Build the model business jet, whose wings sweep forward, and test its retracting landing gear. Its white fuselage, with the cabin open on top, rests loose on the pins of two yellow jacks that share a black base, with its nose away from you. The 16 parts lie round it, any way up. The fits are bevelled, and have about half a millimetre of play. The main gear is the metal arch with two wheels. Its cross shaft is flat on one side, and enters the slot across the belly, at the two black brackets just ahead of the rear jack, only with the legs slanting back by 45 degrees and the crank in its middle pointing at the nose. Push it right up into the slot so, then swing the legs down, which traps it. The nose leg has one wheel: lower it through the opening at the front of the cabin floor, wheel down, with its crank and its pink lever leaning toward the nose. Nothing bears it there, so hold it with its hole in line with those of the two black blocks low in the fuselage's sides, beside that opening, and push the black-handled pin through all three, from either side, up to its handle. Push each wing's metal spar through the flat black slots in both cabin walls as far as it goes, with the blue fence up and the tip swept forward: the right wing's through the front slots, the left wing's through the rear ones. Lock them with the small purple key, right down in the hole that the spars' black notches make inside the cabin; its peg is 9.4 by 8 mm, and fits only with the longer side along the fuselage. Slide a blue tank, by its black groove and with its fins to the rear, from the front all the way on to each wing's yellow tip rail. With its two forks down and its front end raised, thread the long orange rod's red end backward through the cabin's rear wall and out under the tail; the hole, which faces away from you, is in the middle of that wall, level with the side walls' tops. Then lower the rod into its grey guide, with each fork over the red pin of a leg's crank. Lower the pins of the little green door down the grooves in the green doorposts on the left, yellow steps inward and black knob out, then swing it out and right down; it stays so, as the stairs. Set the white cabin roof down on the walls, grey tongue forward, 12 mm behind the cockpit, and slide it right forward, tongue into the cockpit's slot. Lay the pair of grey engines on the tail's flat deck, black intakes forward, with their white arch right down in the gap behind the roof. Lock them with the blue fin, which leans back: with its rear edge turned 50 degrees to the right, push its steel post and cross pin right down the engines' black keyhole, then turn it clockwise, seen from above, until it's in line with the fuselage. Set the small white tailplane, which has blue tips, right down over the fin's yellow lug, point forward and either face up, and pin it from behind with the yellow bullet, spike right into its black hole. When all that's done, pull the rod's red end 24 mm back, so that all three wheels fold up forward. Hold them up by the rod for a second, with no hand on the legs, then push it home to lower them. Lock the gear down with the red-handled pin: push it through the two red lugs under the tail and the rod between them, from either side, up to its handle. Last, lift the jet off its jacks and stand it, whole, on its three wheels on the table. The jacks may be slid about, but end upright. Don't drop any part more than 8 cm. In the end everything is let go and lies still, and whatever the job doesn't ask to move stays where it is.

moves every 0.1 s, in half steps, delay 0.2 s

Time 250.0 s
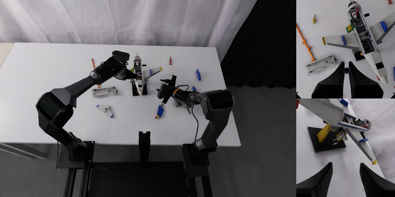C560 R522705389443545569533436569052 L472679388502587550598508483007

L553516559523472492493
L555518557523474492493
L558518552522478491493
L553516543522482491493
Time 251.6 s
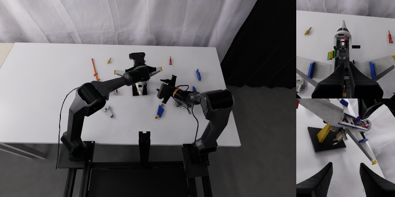C560 R522705389443545569533436569052 L491692408494571570599499510007

L500504492
L500502492
L500502492
L499502494
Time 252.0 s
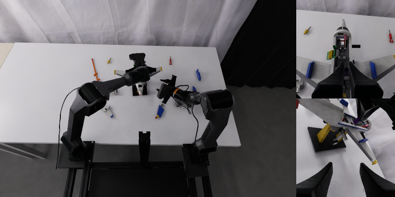C560 R522705389443545569533436569052 L491693408494571570599499510007

L497500497
hold
hold
hold
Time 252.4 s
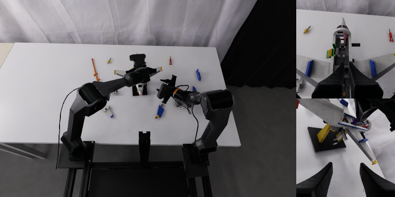C560 R522705389443545569533436569052 L492693407493571570599499510007

L500500498
L501504498
hold
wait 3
L500504500
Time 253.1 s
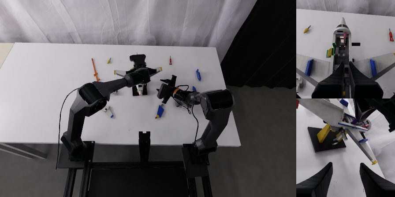C560 R522705389443545569533436569052 L492694407493571570599499511007

L500508500
L500510502
L500512502
L500510502
L502508501
L502508501
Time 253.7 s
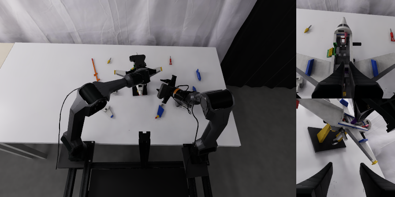C560 R522705389443545569533436569052 L491694407492571570599499511007

L502508501
L502508501
L502508501
L500506500
L500506500
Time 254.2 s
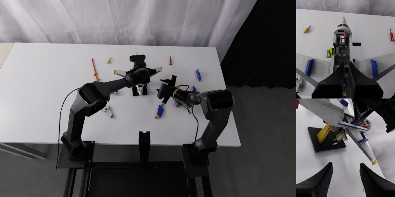C560 R522705389443545569533436569052 L491694407493571570599499511007

L500506500
L500506500
L500504500
L500504500
L500504500
L500504500
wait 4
L500500498498500500509
L500498498496502499500
hold
hold
